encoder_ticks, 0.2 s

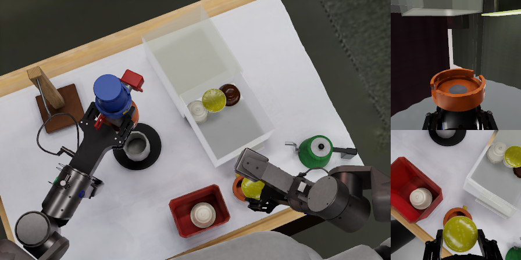R joints -15 75 -47 -135 53 31 -28, 205 -177 109, 37 29 -88, 63 -78 0, 55. L joints -46 53 95 -101 130 32 -10, 428 27 261, 64 -77 -1, 77 64 0, 48. Camera 97 9 1214, 24 -10 -97, -39 -92 0
1872,2899,1509,517,2652,2398,1729,55,1528,2656,3131,904,3524,2416,1934,48

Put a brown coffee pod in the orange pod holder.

1891,2850,1500,551,2630,2420,1743,45,1528,2656,3131,904,3524,2416,1934,34
